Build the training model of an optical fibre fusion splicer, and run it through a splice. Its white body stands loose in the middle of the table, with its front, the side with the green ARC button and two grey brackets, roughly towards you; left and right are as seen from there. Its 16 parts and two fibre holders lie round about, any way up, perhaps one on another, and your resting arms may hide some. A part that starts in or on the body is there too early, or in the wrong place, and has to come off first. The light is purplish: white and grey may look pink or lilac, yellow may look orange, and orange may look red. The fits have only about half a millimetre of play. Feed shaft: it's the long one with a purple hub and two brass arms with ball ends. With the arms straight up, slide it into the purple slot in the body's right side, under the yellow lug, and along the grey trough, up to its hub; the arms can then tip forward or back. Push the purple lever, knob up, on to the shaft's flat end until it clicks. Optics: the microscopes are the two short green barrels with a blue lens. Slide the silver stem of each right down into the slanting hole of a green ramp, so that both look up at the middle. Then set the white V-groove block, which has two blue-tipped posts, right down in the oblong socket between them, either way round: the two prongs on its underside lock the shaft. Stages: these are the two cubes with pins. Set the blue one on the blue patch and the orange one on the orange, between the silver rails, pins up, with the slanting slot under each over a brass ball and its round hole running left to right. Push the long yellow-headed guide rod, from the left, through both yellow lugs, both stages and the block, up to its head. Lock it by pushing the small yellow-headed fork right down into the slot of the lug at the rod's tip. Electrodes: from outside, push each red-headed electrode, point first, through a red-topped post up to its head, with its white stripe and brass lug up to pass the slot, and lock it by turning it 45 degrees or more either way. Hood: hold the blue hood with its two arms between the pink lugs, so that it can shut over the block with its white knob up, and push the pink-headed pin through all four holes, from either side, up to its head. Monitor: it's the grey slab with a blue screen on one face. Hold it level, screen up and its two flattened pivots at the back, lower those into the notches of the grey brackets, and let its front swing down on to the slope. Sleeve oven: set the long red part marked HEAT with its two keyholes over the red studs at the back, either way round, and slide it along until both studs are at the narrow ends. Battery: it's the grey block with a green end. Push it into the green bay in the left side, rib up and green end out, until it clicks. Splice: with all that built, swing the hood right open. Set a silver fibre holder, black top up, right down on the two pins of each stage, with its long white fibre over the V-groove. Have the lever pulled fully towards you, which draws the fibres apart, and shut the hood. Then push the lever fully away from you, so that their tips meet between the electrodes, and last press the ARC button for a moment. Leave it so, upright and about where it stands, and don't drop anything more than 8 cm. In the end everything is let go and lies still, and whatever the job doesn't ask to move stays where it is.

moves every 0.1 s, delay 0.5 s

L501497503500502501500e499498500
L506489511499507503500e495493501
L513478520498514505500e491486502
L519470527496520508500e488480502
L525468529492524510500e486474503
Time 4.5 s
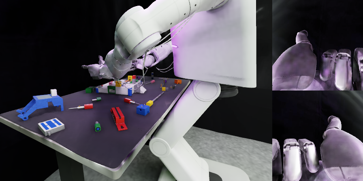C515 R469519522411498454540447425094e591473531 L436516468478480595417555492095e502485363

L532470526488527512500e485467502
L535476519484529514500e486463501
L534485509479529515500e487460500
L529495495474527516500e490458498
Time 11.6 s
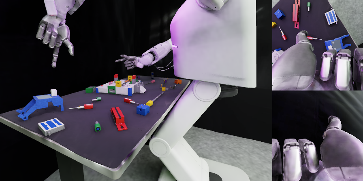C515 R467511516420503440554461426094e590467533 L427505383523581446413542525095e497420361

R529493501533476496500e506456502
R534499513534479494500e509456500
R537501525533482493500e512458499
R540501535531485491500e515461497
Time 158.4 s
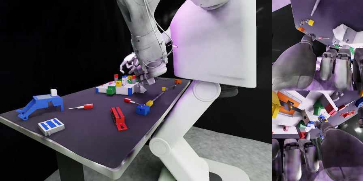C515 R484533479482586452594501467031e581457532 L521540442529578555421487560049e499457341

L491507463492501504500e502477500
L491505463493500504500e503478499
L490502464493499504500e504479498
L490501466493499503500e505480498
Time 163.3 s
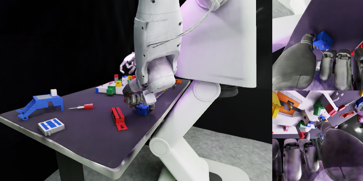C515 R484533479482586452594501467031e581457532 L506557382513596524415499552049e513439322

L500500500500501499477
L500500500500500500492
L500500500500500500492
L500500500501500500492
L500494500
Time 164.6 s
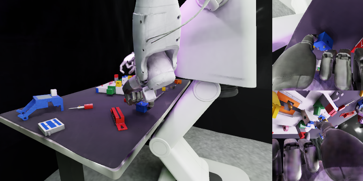C515 R484533479482586452594501467031e581457532 L507553381514596524415499553037e511434325

hold
hold
hold
L497498506501502502490e499499501
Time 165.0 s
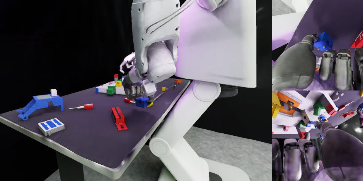C515 R484533479482586452594501467031e581457532 L506549381513596524415499553037e510429328

L492492520503509505490e498500503
L486485536505517510490e496499504
L482478549508522515490e495500506
L481472556509525518490e494500507
L482468558508526521490e494500508
L486467555508524521490e494500508
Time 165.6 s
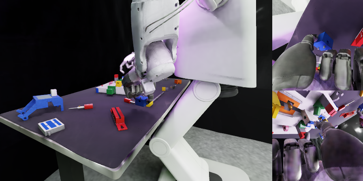C515 R484533479482586452594501467031e581457532 L505547385512596525418495558037e509428329

L489468548508520519490e495500507
L492474536506516516490e496500505
L495484521503509510490e498500503
L499495508501503503490e499500501
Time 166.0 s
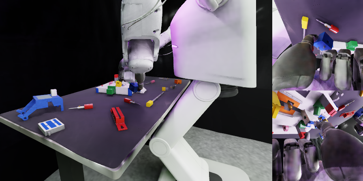C515 R484533479482586452594501467031e581457532 L496535409497593536450468580037e507428332

L500499501
hold
hold
hold
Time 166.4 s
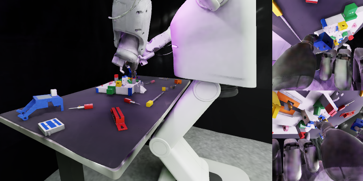C515 R484533479482586452594501467031e581457532 L492524425485588546479452585037e505428334

L500501501e499501501
L501503503499500501490e498502502
L501504506498500501490e497505503
L501506510497500501490e495507504
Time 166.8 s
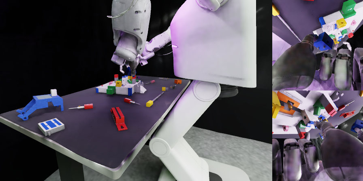C515 R484533479482586452594501467031e581457532 L493524426485588546479452585037e505429335

L502508512496500502490e494510505
L502509514495499503490e493512506
L502509517495498503490e492515506
L503509518496498503490e492517507
L502509518496498503490e493519507
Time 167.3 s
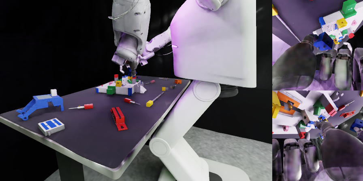C515 R484533479482586452594501467031e581457532 L493525428484589544480454587037e504431336

L501508519495497503490e493521506
L500506518495496503490e494523506
L500505517495494503490e496524505
L498503515495493504490e497526504
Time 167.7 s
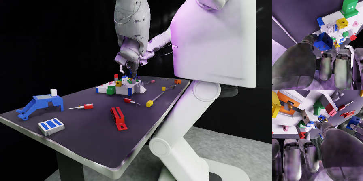C515 R484533479482586452594501467031e581457532 L493529435479591537480459589037e501437338

L496502512495493503490e499526503
L493501509495491503490e501526502
L491500506495490503490e502527501
L490499501495490502490e504526500
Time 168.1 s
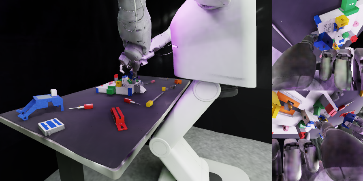C515 R484533479482586452594501467031e581457532 L493531443472592529476465590037e498446340

L488499497494488502490e506525499
L487499492494488502490e507524498
L487499489494489502490e508522497
L485499486494488501490e508520497
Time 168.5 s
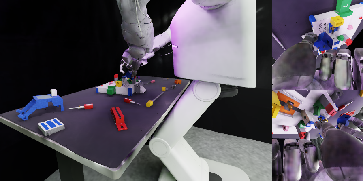C515 R484533479482586452594501467031e581457532 L490531447465592518466470589037e498457341

L486499484494488501490e509518496
L488500482494490501490e509516496
L490500483495491500490e508513496
L491501484495492500490e507511497
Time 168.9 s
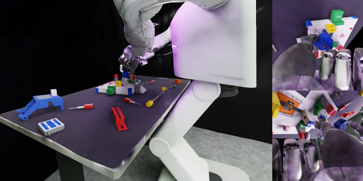C515 R484533479482586452594501467031e581457532 L484530444460592503452477585037e501467341

L492501486496493500490e506509497
L494501489497495500490e504506498
L497501493498497500490e502503499
L499500497e501501500
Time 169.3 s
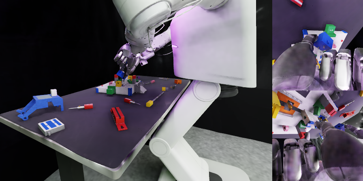C515 R484533479482586452594501467031e581457532 L479529437460591489439483578037e504473339

hold
hold
hold
hold
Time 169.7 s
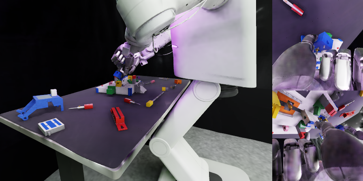C515 R484533479482586452594501467031e581457532 L476529432461590482434487574037e506476338

L500500504501500499490e500503502
L502499515505499498490e501512508
L504499529510497495490e504523515
L505499537514494492490e509532521
L505499540516491489490e515538525
L504502538518488486490e522542527
L502507531518486483490e530543526
